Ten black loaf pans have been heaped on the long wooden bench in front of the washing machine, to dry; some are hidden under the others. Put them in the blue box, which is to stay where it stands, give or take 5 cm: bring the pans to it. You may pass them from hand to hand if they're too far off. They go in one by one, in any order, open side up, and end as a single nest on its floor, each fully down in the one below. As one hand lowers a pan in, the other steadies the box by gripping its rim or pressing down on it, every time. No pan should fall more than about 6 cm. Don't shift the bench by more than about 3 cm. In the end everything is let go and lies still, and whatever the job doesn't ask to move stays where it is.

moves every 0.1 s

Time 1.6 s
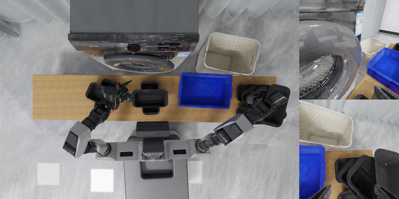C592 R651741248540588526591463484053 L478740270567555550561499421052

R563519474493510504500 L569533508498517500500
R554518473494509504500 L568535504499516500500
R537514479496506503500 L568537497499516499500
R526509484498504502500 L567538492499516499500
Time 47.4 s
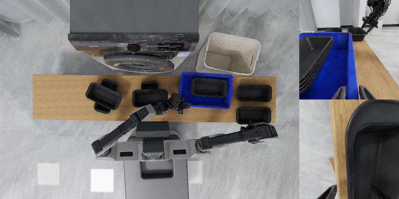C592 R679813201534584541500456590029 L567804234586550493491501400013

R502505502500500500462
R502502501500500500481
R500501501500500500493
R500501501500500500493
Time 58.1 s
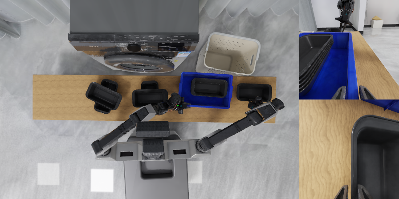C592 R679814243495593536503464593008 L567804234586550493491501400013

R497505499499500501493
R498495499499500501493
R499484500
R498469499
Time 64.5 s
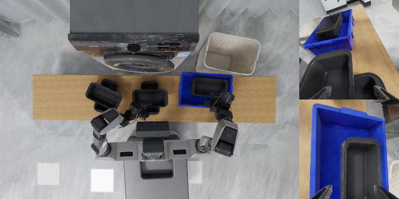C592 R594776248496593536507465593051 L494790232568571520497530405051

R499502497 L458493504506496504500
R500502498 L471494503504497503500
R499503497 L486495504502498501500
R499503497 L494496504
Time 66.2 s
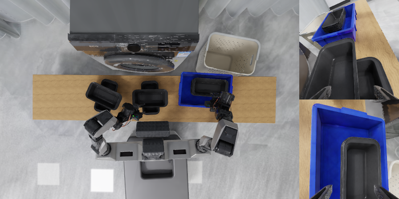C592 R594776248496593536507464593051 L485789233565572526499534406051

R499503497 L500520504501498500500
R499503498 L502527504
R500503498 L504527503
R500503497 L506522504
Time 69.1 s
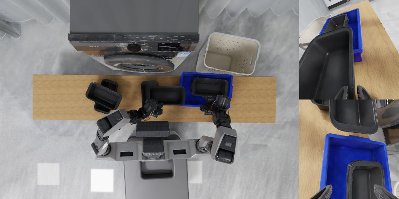C592 R578771242475590535505465594051 L519783239563574524497533406008

R455487480500492514500 L560496509
R463489482500493511500 L552493509501501497493
R474493487500495507500 L535493508
R483497490499496505500 L525493507501499497493
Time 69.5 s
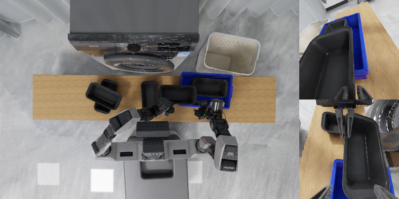C592 R565767237460585533502465594051 L535784241564574522495533406008

R491500494499498502500 L513493505
R497502496 L507493504
R499502496 L503493504
R500502497 L503492504
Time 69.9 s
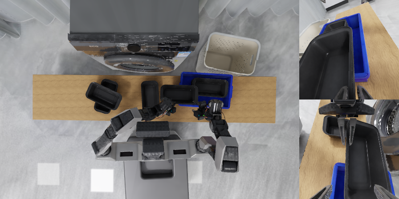C592 R564766237458585533502464593051 L537784241564574522495532406008

R500503497 L503492504
R500503497 L503492504
R500503497 L503492505
R500503497 L503492504
R500503497 L502493504
R500503497 L502493504
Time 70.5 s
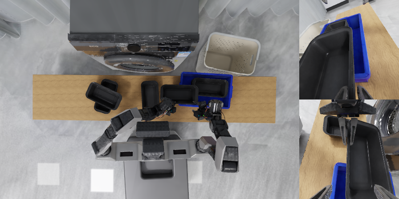C592 R564767236458585533502465594051 L537784241564574522496533406008

R500502498 L502493503
L502494503
L502493504
L502493503
L502493503
L502493504
L502493503
L502493503
R497508502 L502493503
R495515504499500501500 L502493504
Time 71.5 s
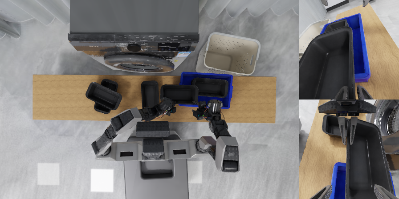C592 R563768237459585533502464593051 L537784241564574522496533406008

R490527505498500502500 L502493504
R487536507498500502500 L502494503
R486536505497499502500 L502494503
R488531504497499501500 L502494503
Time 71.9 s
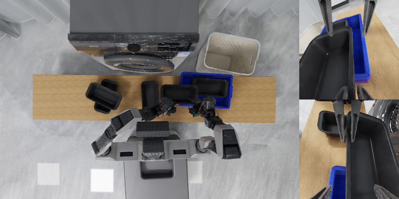C592 R559779240457584533504465594051 L537784241564573523496533406008

R491521503498500500460 L501494503
R494515501498499500460 L501494503
R497508500499499500461 L501495502
R499503500500500500480 L501496502
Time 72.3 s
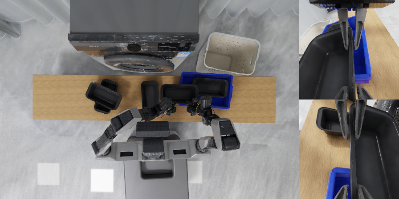C592 R557784241457584532503466594007 L537783242564573523496533406008

R499500500500500500493 L501497501
R499500500500500500493 L501497501
R499500501500500500493 L501497501
L501497502
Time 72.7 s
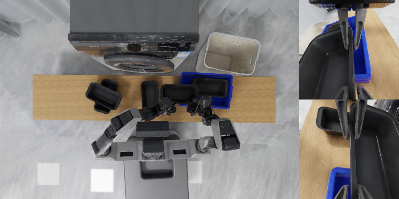C592 R557784241457585532503466594007 L537783241564573523496533406008

L501497502
L501497501
L501497502
L501497502
L501497502
L501497502
L501496502
L501496502501500499533
L501496502501500499533
R506499501 L498491500500500500524
R511498503 L494489497499500501505
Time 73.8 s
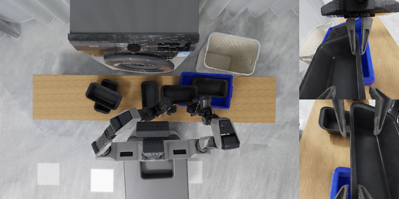C592 R558785240457585529503469595007 L538779242566571524498535406039

R526497507 L488472494
R536496510 L483458493
R550496513502504499493 L499474490494503496500
R556497512501505498493 L517497489489504491500
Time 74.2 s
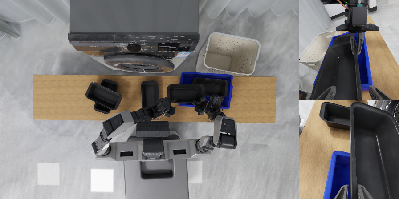C592 R571784242456585530502468595007 L537765240571567521499531405039

R564497513501506498493 L530535489485505491500
R566497513501505499493 L536558489484506491500
R568498513500505499493 L537569493484505492500
R567498511500505499493 L537569493484504492500
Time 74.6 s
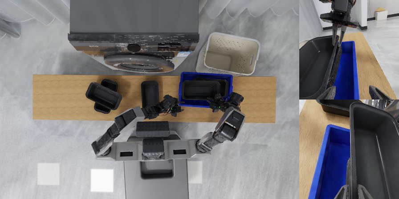C592 R595783247458585533504466594007 L553780235583555501494511401039

R558499509500505499493 L533563494488503494500
R549500507500504500493 L529560495491503496500
R533499505 L522551495494502499500
R523499504 L516545497497500501500
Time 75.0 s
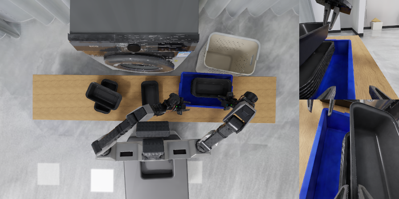C592 R611783249460585534507466594007 L565797234587548494491503400039

R511499502 L508534497498500502500
R505499501 L504524498
L500517498498500503461
R501498500 L498511499498500502461
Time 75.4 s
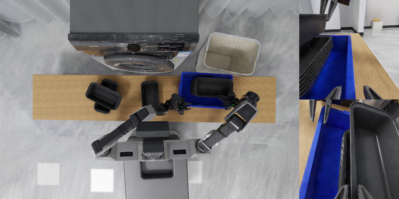C592 R613783250460585533507466594007 L568802234587548494492502400018

R501504500 L497509499498500502476
R501511501 L496510497498501502489
R500523500 L496509497498501502489
R498531499 L496510497498501502489
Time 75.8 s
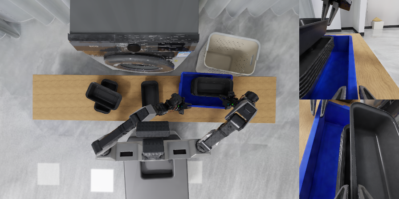C592 R614788251461585536506464593007 L568802234588548494492502400012

R497530498 L496513497
R498526498 L496516497
R499517498 L496516497
R499511499 L496516496499501503490
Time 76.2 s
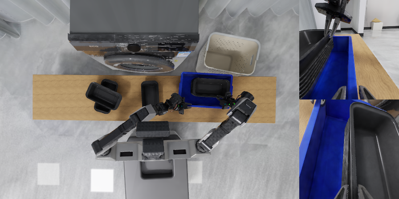C592 R614797250460585535507465593007 L569802234588547493491502400012

R499506499499501500529 L495516496499501503490
R499503500499500500529 L495515496498501503490
R500501499500500500521 L495515496498501503490
R500500499500500500505 L495515496499500503490
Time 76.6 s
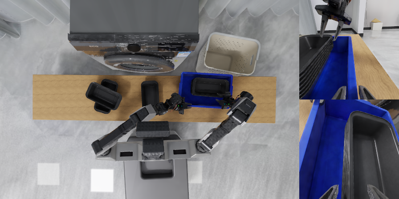C592 R613798250460585535508465593034 L569802234588547493491502400012

L495515496499500503490
L496515496499500503490
L495515497498500503490
L495515497498500503490
L495515497499501503490
L496515496499501503490
L495516496498500503490
L495515496498500503490
L495515496499500503490
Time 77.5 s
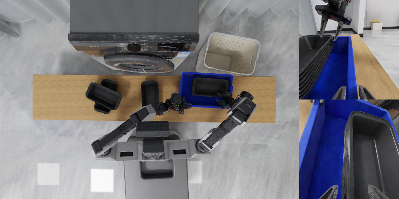C592 R613798250460585535508465593035 L569802234588547493491502400012

L495515496499501503490
L495515496499501503490
R501494499500500500516 L495511496498500503529
R502487498500500500517 L495508496498500504529
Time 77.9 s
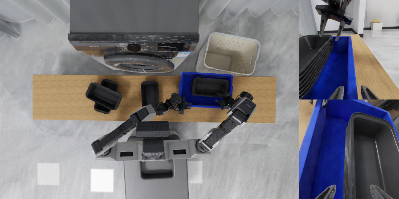C592 R613797249459585534508467594046 L569802234588547493491502400027

R507471496500500499510 L491500497499500503534
R511458496 L487491499499500502516
R513454497 L474482504496495503507
R512458497 L463476507493489503500
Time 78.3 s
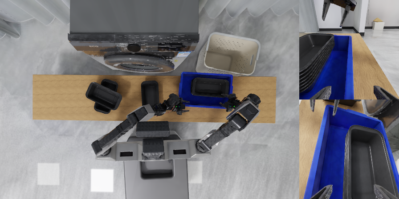C592 R615783247459585533507467594051 L563798234587549495496498400051

R509470498 L447487508489480505500
R507480499 L437500509485472507500
R503490500 L427510510483469509500
R502496501 L425512508482469509500
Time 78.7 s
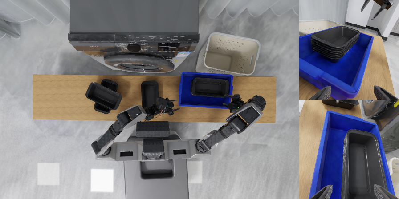C592 R617776246460585533508467594051 L540796238581556518535478409051

R501498501 L426511508482469509500
R501498501 L427507510483468508500
R501499501 L427507509483468508500
R501499501 L426508508483468508500
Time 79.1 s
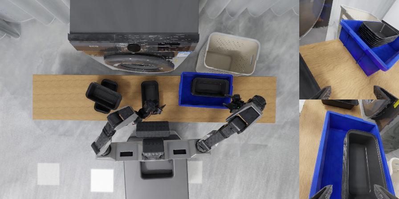C592 R617776246460585533508467594051 L513798242563569536573463443051

L427508509482468508500
L427507509482468508500
L434506508485472508500
L442506506487475507500
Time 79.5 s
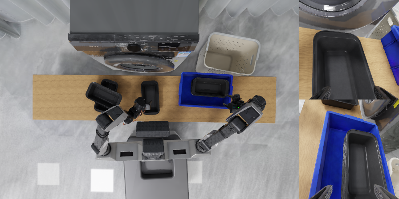C592 R617776246460585534508467594051 L489799246540582541591461487051

L458505504490482505500
L470505502493489505500
L483504500496495503500
L490504499497498502500
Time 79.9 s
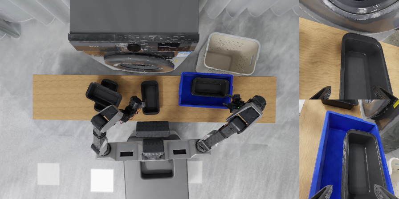C592 R617776246460585534508466594051 L480799247532586540593464503051

L494504498
L494504498
L495504497
L495504498
L495504498
L495504497
L495504497
L495504498
L495504498
L495504498
L495504498
L495511498
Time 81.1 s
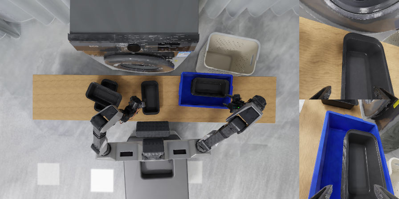C592 R617776246460585534508466594051 L479799247532586540593464503051

L495517498
L495528500
L495538500498500503500
L496537501497500503500
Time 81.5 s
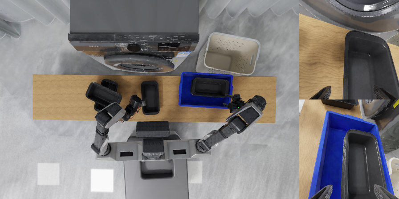C592 R617776246460585534508466594051 L480807249532585541593463504051

L498532501497500503500
L499521502498500502460
L498515501498500502460
L496510499498500502463
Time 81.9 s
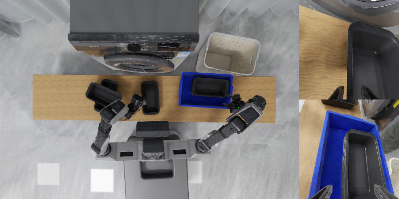C592 R617776246460585534508466594051 L481813251531586541593464504013

L496508498498500502482
L496506497498500502493
L495506497498500502493
L496506497499500501493
L495506497
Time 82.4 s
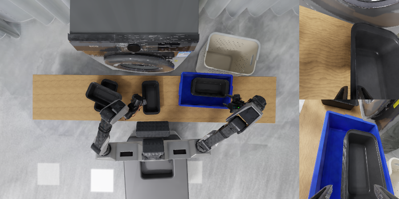C592 R617776246460585534508466594051 L481813251531586541593464504008

L495506497
L495506497
L495506497
L495506497
L495506497
L495506497
L496505497
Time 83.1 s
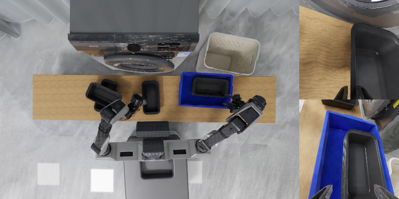C592 R617776246460585534508466594051 L481813251532585541593463504008

L497504497
L497504497
L497504497
L497504497
L497504497
L497504497
L498504497
L498504497
L498504497
L497504497
R492498499501497499500 L497496497
R485497497501494498500 L498487497
R467494493502487497500 L498465498
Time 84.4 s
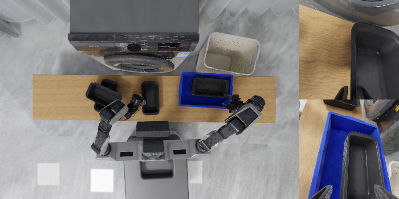C592 R614775245460585533501464593051 L479812249529588538594467505008

R453493490502481495500 L501445499
R441489487502477494500 L511426505503502497493
R436487487504474493500 L520416509504504494493
R434487486504474493500 L541430507504513494493
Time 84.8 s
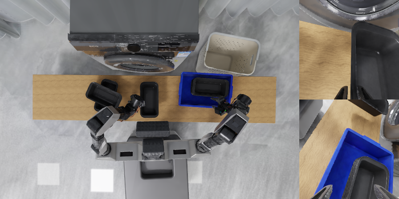C592 R593772240458588523470463588051 L480791248528590535595470500008

R435487486504474494500 L559446504504521494493
R441487487505476495500 L573469500503527495493
R447488488505478495500 L575485496501529496493
R452490489504480496500 L567493496500525497493
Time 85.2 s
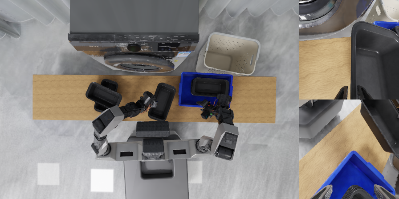C592 R571768235460591514443464573051 L504782248541588523589468466007

R454491490503481497500 L559493496500520497493
R458492490503482497500 L543492497501513497493
R459492490503482498500 L532489499501508496493
R465493492502485499500 L517490499501504497493
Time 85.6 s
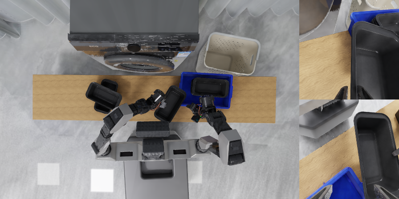C592 R557766231463593508426465558051 L517783247544589515582468452007

R469494494502487499500 L510490500501502497493
R479497496501491499500 L506489500501501497493
R485498496500493499500 L506489500501500497493
R493500498 L506489500501500497493
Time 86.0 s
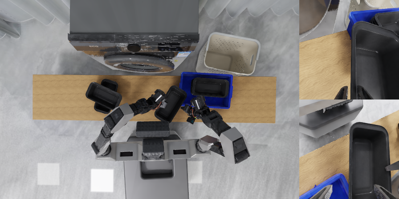C592 R549764230463593506420465549051 L518784247544589515581468451007

R496500499 L506489500501500497493
L506489500501501497493
L506489500501501497493
L506489500501500497493
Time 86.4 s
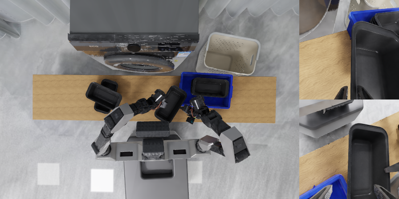C592 R549764230463593506420465548051 L518784247544589515581468451007

L506489500501500496493
L506489500501500497493
L506489500501500497493
L505489500501500497493
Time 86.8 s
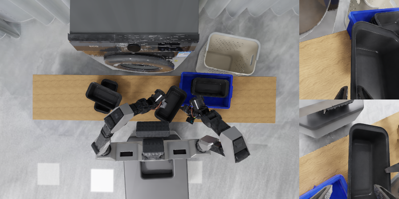C592 R549764230464593506419466548051 L518784247544589514581468451007

L506489500501500497493
L506489500501500497493
L506489500501500497493
L506489500501500497493
R497509500500501501500 L506489500501500497493
R494517500 L504491500501500497493
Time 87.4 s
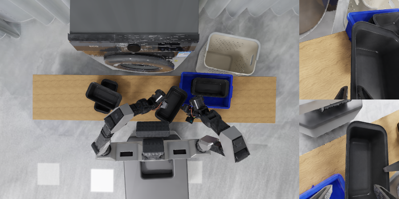C592 R548765231463593507420464549051 L519782247545588515581467451007

R489532498498500502500 L502493501
R485542498498500503500 L501496501
R487541496497500501500 L501498500
R489535495497499500500 L501498500
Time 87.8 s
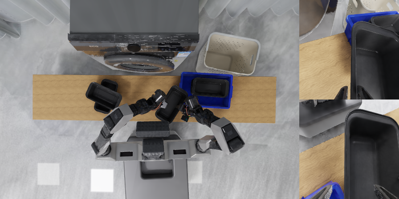C592 R543779232460592507422462549051 L519781247546588515580467451007

R492524497498499500460 L500498500
R495516497498500500460
R497508498499500500462 L501498500
R498503499500500501480 L501498500
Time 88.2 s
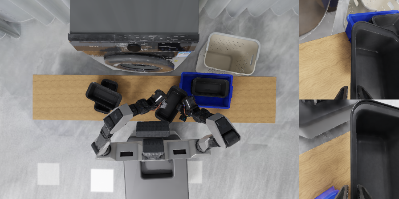C592 R542785230462592504421465551007 L518782247545588515581467451007

R497499502501499502493 L503497501
R497499502501499502493 L503497501
R497499502501500502493 L503497500
R497499502 L503497501
R497498502 L503497501
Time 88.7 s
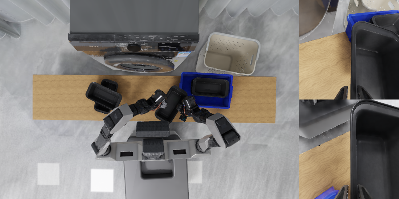C592 R542785230462592505421465551007 L518782247545588515581467451007

R497498502 L503497501
R497498502 L503497500
R497498502 L503497501
R497498502 L503497501
R497499502 L503497501
R497499501 L503497501
R498499501 L504497500
R498499501 L504497500
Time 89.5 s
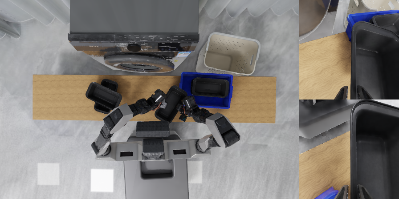C592 R541785230461592505422464551007 L518782247545588515581468451007

L503497500
R498499501 L503497500
L504497500
R498499501 L504497500
L503497500
L503497500
L504497500
L504498500
L504498500
L504498500500500498533
L504497500500500498533
R507500501500503499493 L500490499501500500524
R516501500499506497493 L493486498500500502505
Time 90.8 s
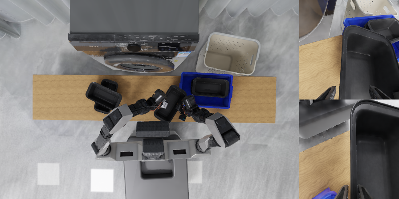C592 R541784231459591506423462551007 L520778247548586515579464450039

R530500503499513497493 L489466496
R539499506499518498493 L485451497
R550498509499524497493 L504464494508510496500
R555497511499527497493 L524488491515520491500
